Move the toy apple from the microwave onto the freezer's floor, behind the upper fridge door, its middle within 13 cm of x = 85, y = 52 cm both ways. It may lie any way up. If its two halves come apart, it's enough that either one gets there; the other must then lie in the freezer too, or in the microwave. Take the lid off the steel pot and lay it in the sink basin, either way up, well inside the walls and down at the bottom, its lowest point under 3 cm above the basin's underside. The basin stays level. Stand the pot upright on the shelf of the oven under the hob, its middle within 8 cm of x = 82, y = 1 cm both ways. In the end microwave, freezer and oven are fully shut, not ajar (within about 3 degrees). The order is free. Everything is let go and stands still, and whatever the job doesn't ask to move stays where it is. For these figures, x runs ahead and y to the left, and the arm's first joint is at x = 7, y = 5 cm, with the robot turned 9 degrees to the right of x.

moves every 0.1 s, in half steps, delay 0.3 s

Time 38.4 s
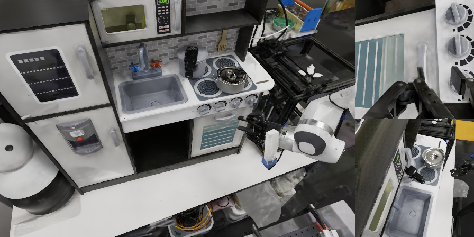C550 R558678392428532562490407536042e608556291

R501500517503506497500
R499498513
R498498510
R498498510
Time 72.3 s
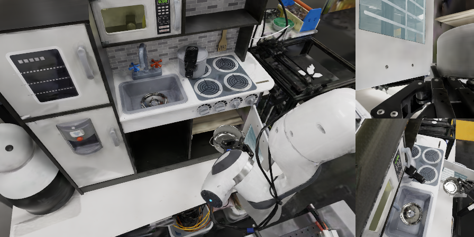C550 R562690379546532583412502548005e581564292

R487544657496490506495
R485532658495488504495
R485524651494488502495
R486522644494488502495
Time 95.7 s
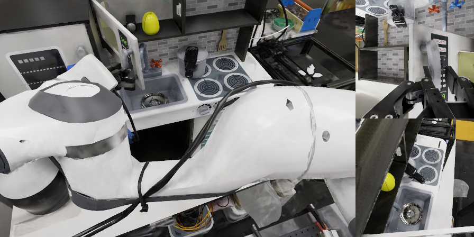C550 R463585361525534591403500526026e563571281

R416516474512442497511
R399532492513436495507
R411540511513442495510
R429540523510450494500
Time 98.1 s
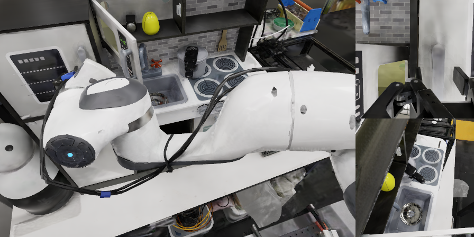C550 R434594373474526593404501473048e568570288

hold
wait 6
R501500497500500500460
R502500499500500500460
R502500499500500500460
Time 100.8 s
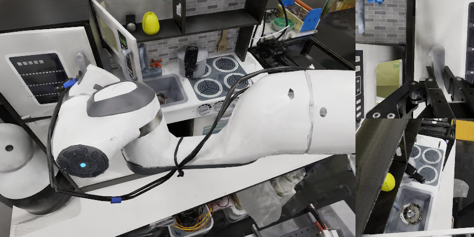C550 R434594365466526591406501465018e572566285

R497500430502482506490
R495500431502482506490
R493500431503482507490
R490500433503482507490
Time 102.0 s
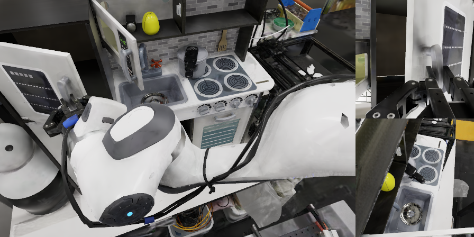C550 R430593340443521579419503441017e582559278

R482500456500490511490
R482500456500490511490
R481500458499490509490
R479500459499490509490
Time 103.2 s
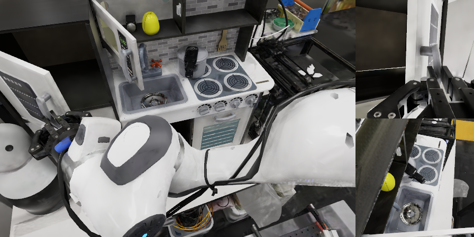C550 R424593328431516570429504430014e582559277

R447500440498484512490
R443500441498484510514
R442500444498482510506
R451500455497486508506
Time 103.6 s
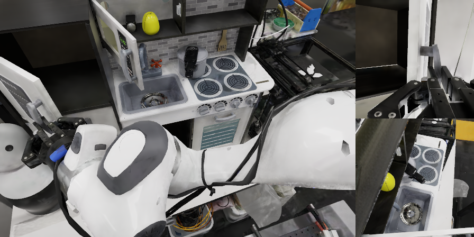C550 R421593322427514567433503426013e581560277

R462498470497492508500
R469496489497496508500
R471496497497498508500
R472496501497498508500
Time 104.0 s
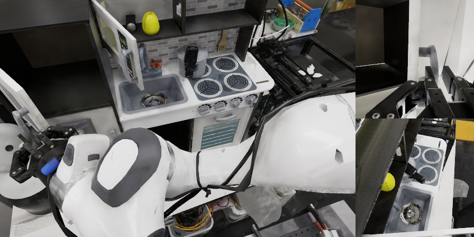C550 R417594316422512561438503421019e579560277

R472498501496498506500
R474500500498498505500
R480500499
R489500500
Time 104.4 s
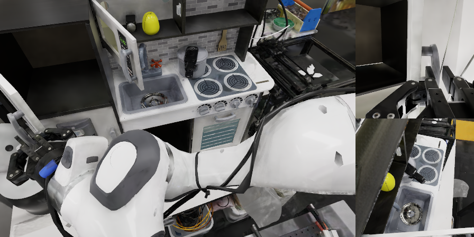C550 R416593315421511561439502421018e578561277

hold
R502496499
R506496500
R506498500
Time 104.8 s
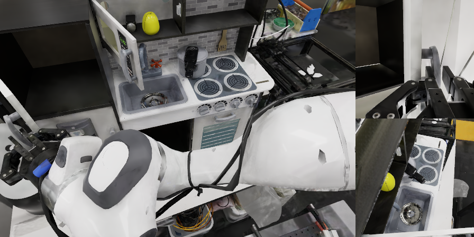C550 R412594315421511560440500420018e576562279

R507498501
R507498501
R507498501
R507498501
R507498501
R507498501
R518498491
R527500482
R540502471
R550504464
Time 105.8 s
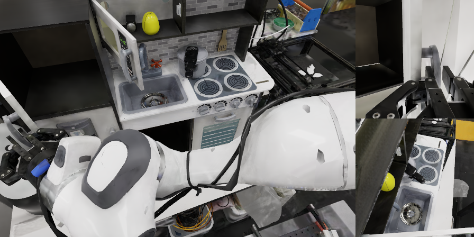C550 R412593315420510560440500420018e576562278

R565504458
R576502453
R593504483497512497500
R608504514494520496500
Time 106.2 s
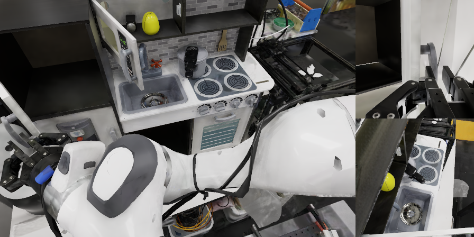C550 R415593310420510559441500419018e579560276

R632506558490530491500
R654506590488536488500
R673502610487538484500
R686496614486540482500
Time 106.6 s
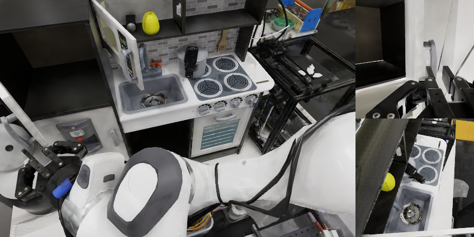C550 R426593307422511561438500421018e588556271

R690488603482538483500
R688482593480534484500
R687478587479532487500
R684476584479530487500
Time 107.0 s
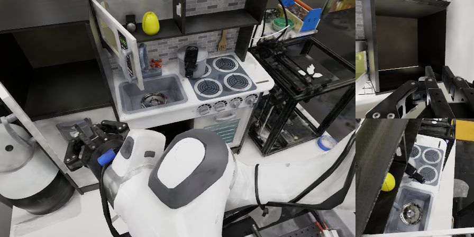C550 R448592324436520574424499435018e601553265

R682478583478530488500
R678478584478530488500
R657480602478530488500
R635482617479528487500
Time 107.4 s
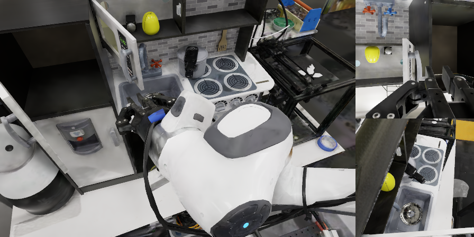C550 R474588339453530583413499451018e616553257

R578488641484518492514
R530494661487508495514e445488549
R479498675490502496525e407484578
R442500689492498497513
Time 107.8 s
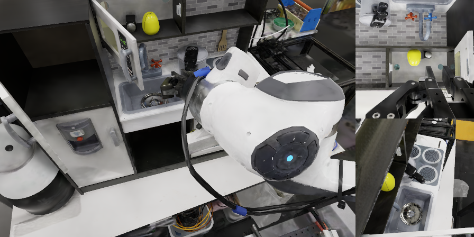C550 R498584356468539586406500466018e625554254

R419502692493498499525
R409504693493500499515
R410502685495502498526
R414498674496502500514
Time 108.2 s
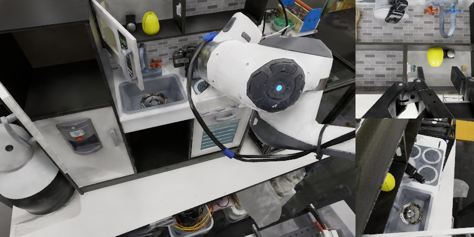C550 R503582379473541587405500470043e618553261

R426494641498500501517
R439492610498500501507
R455492569498498501505
R468492537
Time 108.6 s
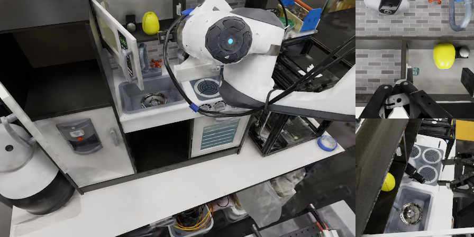C550 R494584404476543587404500473069e602553277

R477492518
R483494511
R484496509
R484498509497496497500
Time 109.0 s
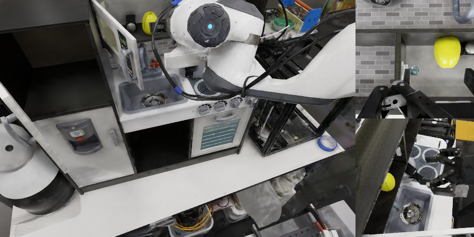C550 R490584414477543588403500475075e595556285

R487500510
R489502509
R490504508
R493504503
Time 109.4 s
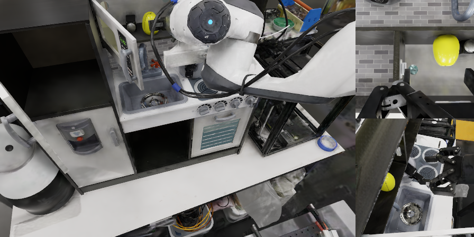C550 R489583414477543587403500474075e595556285

R496500500
R498498496
R500498496
R502498495
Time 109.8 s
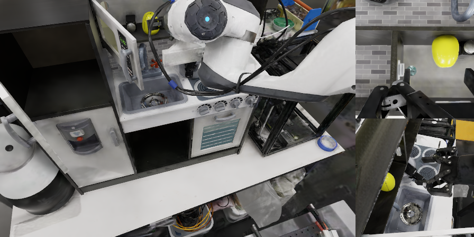C550 R488583416476544587404501473075e593557286

R503500497
R505500496
R506500498
R505500496
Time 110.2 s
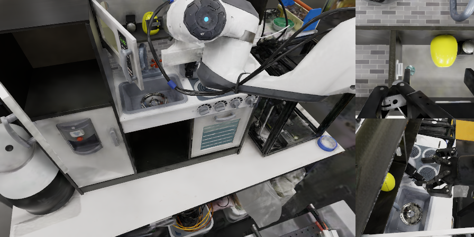C550 R487583416476544587404501473075e593557287

R503500497
R503500497
R489512505
R474526515
R450548531
R427564550
R424564577
R426556598
R440542607504502505500
R453530606505502507500
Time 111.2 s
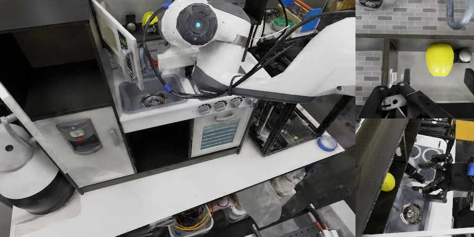C550 R483589417476546586404502472075e589559290

R464520591502502506500
R471514577
R478508561
R480506551
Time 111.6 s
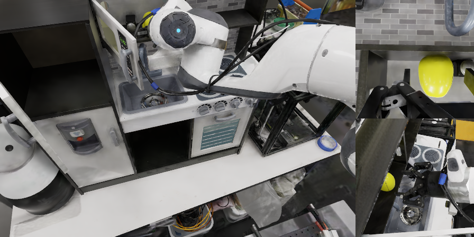C550 R476597429476545586404502473075e580567299

R485506537
R490504528
R491504521
R494504516
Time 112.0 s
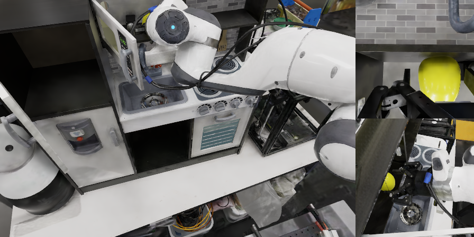C550 R473598437477545586404501473075e576572305

R495504515
R497506514
R496506512501500502460
R496506510501500502460
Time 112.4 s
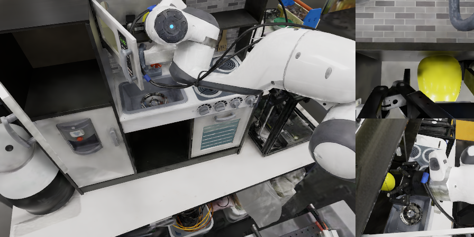C550 R472598438476544587404501473075e575573306

R496502506501500502460
R496500502500498500460
R499500498500500500460
R501500497500500500460
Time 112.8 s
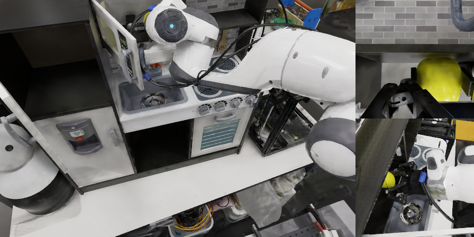C550 R472599440476544587404500473058e575575307

hold
hold
hold
hold
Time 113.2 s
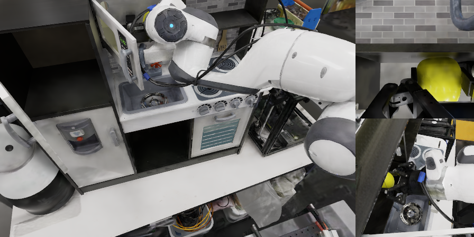C550 R472599440476544586404500473058e575575308

R503490486
R506480474
R515472446
R528464421
R540462399
R554462385
R583464388
R609466397499506498490
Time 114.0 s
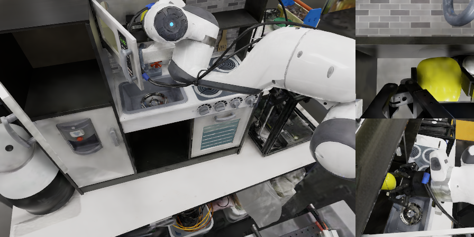C550 R471595435474544586404499471058e577572305

R611476417499506498490
R604484433499506498490
R579496456497506499490
R557504474498506501490
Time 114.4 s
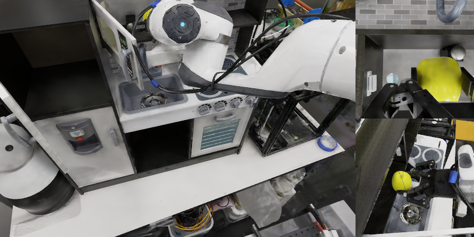C550 R476588422473543586405500470058e584563295

R538508487
R528510495
R524508496
R524504496
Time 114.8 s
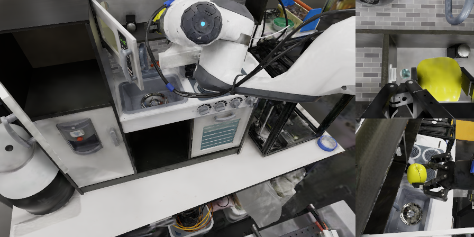C550 R484586416474544586404501471058e592558288

R522500495
R517496495
R510496494
R504496494
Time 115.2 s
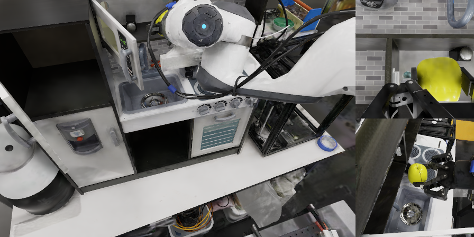C550 R486587416475544586404500472058e592558288

hold
R496502500
R494502500
R494502502
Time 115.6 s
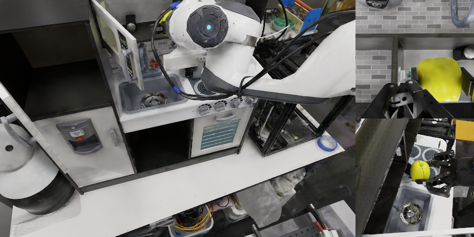C550 R488586415476544586404500473058e594557286

R495500504
R495500504
R495500504
R495500504
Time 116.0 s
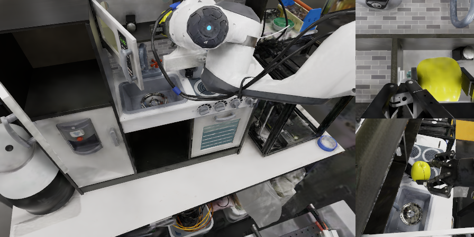C550 R488587415476544586404500473058e594557286

R495500504
R505506485
R511510465500498500490
R528520428500496500490
R546524392500494500490
R566528360500492500490
R579530340500492500490
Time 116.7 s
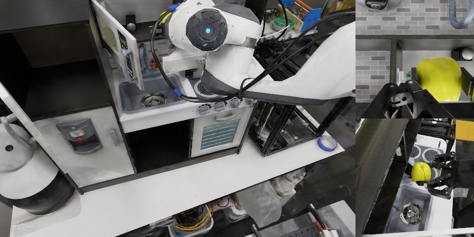C550 R488588413475544587404500473058e595556285

R586532326500492500490
R587536319500492500490
R570542309500492500490
R554546302502490499490
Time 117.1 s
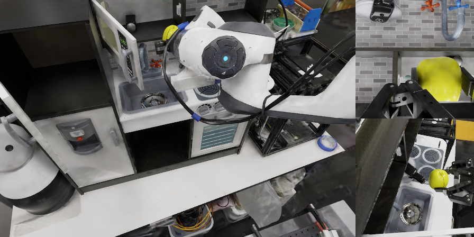C550 R493592398472543586405500469058e604553275

R508546310502480499490
R471544321503470497490
R424536352503464497490
R385532379502458499490
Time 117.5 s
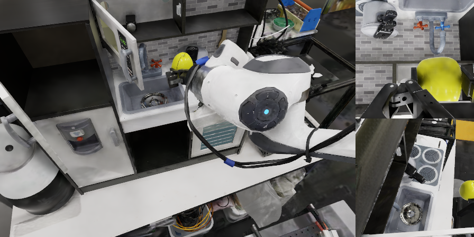C550 R498598371466543584407498463058e618552261

R356528413502458499490
R333530437500456500490
R322530472499460498490
R316530496499464498490
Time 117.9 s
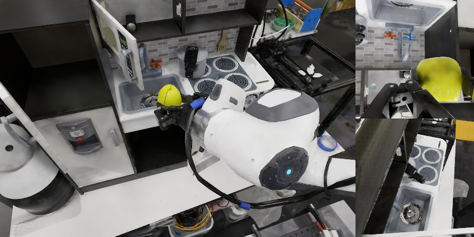C550 R488603347450542576416500445058e622553257

R320530525500482500490
R327530541500498500490
R336528559499510503490
R344524573501518502490
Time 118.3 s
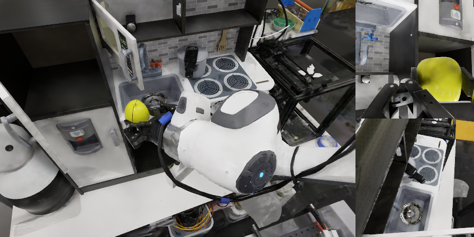C550 R466608341437542565428501430058e609552265

R357520588501520502490
R367520596499520503490
R377520596499518503490
R384522596498518501490
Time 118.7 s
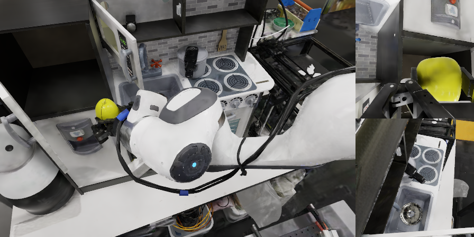C550 R446613349439543567426501433058e590556278

R392522590497516499490
R400522587497516499490
R407522584497514499490
R415524583497514497490
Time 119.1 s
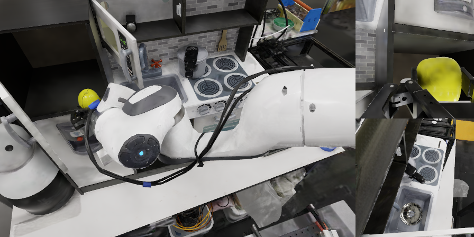C550 R432617361444541572421500439058e576564287

R423524580497512497490
R430524577497512497490
R439524566497510497490
R448522558497510497490
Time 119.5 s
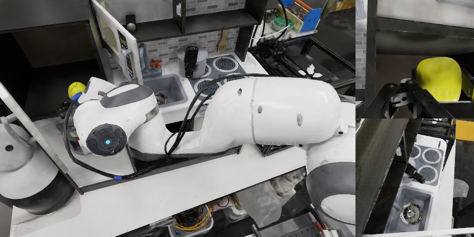C550 R418621374450541576416500445058e562578294

R461524547497506497490
R470524538497504497490
R479524533495504498490
R485522528495504498490
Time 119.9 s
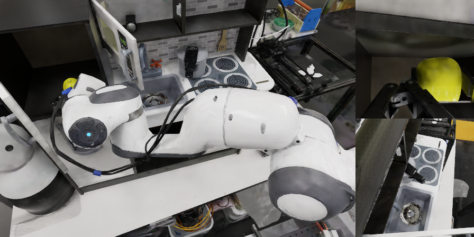C550 R411625382453540579414500449058e553590299

R491514521494502496490
R495508513494502496490
R499504509494502496490
R500502506494502496490
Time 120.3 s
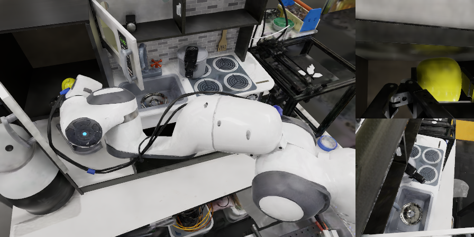C550 R407628386454540579414500450058e549598301

R502504506494502496490
R502504506494502496490
R502504506496502495490
R500504504
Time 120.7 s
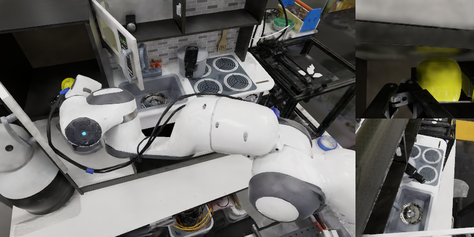C550 R407628387454540579413500450058e548600301

R500504504
R500504504
R502502504
hold
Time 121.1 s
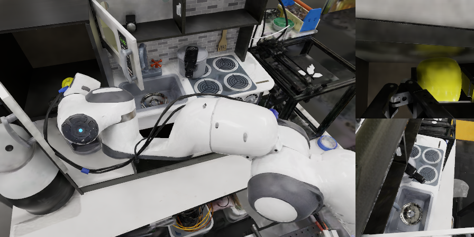C550 R407628387455542579413500451058e548601301

hold
hold
hold
hold
